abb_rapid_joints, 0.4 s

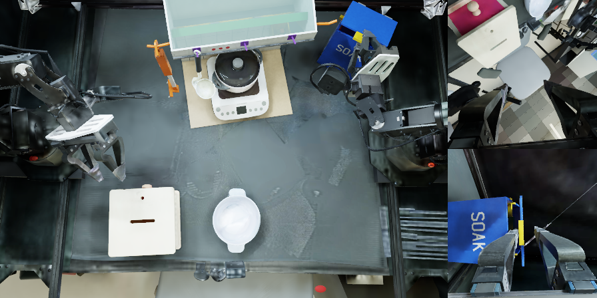R joints -1 -19 65 -84 80 53, 214 -297 201, 98 5 -19, 19 -11 97, 23. L joints 12 -37 42 -49 71 -54, -110 225 270, -65 -41 -64, -2 -83 56, 54. Camera -177 14 870, 20 0 -98, 2 -100 0
T_ROB_R: MoveAbsJ [-1.2,-19.2,65.0,-84.1,79.8,53.1], vmax, fine, tool0;
T_ROB_R: g_MoveTo 22.8;
T_ROB_L: MoveAbsJ [12.2,-37.0,41.5,-49.2,71.0,-54.1], vmax, fine, tool0;
T_ROB_L: g_MoveTo 54.3;

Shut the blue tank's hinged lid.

T_ROB_R: MoveAbsJ [1.8,-7.4,66.8,-86.6,85.3,63.9], vmax, fine, tool0;
T_ROB_R: g_MoveTo 21.4;
T_ROB_L: g_MoveTo 54.8;
